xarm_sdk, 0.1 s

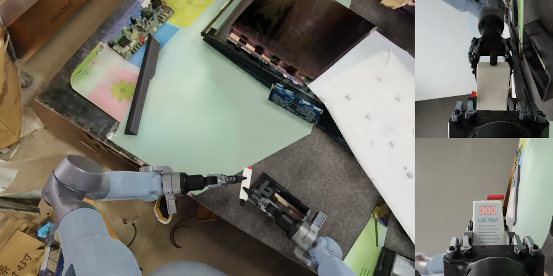R 402 135 442, 9 99 6, 18 4 -98, 53. L 425 157 447, 60 -80 9, 19 3 -98, 53. Camera 100 73 1669, 29 19 -94, 56 -83 0
right.set_servo_cartesian([401.6, 135.1, 441.7, -86.7, -10.2, -5.8])
right.set_gripper_position(438)
left.set_servo_cartesian([425.3, 157.2, 447.4, -84.9, 9.7, -142.2])
left.set_gripper_position(438)

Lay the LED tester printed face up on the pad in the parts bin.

right.set_servo_cartesian([401.6, 134.8, 441.7, -86.7, -10.2, -5.9])
right.set_gripper_position(312)
left.set_servo_cartesian([425.3, 156.9, 447.4, -84.8, 9.7, -142.2])
left.set_gripper_position(356)
